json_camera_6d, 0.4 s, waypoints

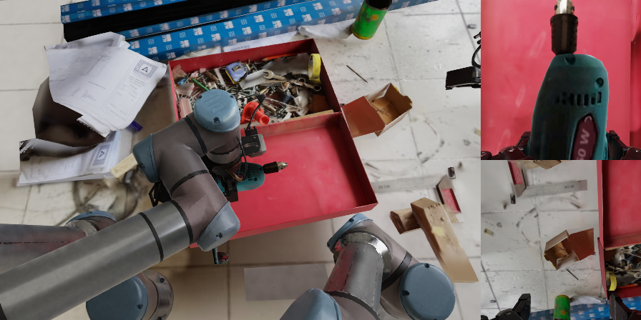R 441 -148 630, 2 -10 99, -100 -1 2, 87. L -32 54 828, 2 45 89, 21 87 -45, 83. Camera 944, -1 -38 -92
{"right": {"position": [0.441, -0.148, 0.630], "rotation": [-0.005, 0.995, 0.103, -1.000, -0.007, 0.019], "gripper": 0.087}, "left": {"position": [-0.032, 0.054, 0.828], "rotation": [0.977, -0.199, 0.077, 0.212, 0.868, -0.448], "gripper": 0.083}}

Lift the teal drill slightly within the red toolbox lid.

{"right": {"position": [0.441, -0.148, 0.630], "rotation": [-0.005, 0.995, 0.103, -1.000, -0.007, 0.019], "gripper": 0.087}, "left": {"position": [-0.037, -0.027, 0.887], "rotation": [0.984, -0.168, 0.063, 0.178, 0.875, -0.450], "gripper": 0.043}}
